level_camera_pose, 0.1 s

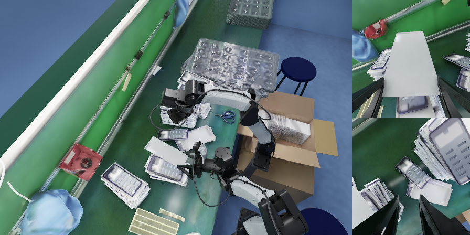R 1 847 572, -24 94 23, 77 4 64, 33. L 33 903 393, -92 23 32, 38 34 86, 84. Camera 1075, 0 83 56, 100 0 0
R500712393476594523577504564033 L508726348408523532538534586084

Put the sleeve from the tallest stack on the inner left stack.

R500712393476594523577504564034 L508734342412532534540513591078
